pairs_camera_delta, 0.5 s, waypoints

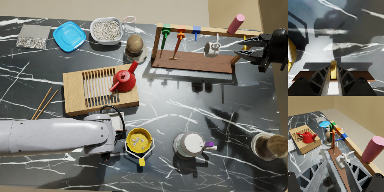R 290 -147 649, -72 -24 65, 52 -81 28, 32. L -137 155 811, -5 22 97, -99 12 -7, 10. Camera 854, 4 -30 -95

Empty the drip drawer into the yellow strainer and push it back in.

R: position x=+0 y=+0 z=+0 rotation rx=-0.1 ry=+0.1 rz=+0.0 grip=+1 | L: position x=-2 y=-2 z=+7 rotation rx=+0.3 ry=-0.1 rz=+0.2 grip=-10
